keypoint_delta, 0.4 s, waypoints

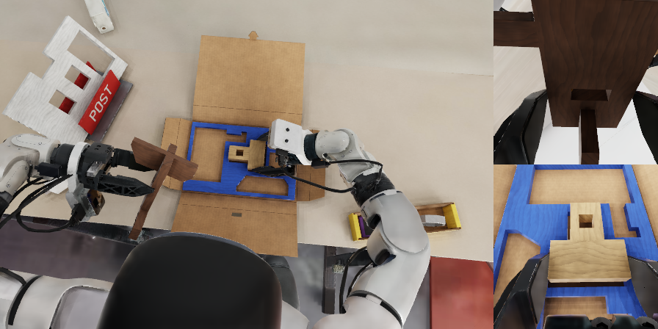R 26 662 222, -80 59 8, 9 -1 100, 60. L -145 511 136, 97 19 -15, -3 70 72, 64. Camera 684, 0 96 29, 100 0 0

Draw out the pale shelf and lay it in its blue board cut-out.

R502500498503502520498503476 L500500500501471470499529529
